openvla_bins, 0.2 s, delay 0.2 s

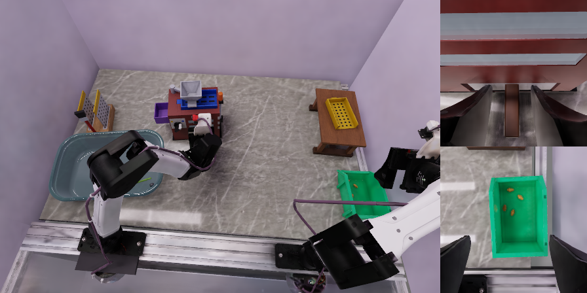R 460 73 657, 4 -25 97, 100 7 -3, 85. L -67 -39 959, -6 -65 76, 100 -5 4, 40. Camera 849, 1 -50 -87

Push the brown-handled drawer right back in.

128 128 128 128 128 128 255 126 136 103 127 127 128 255
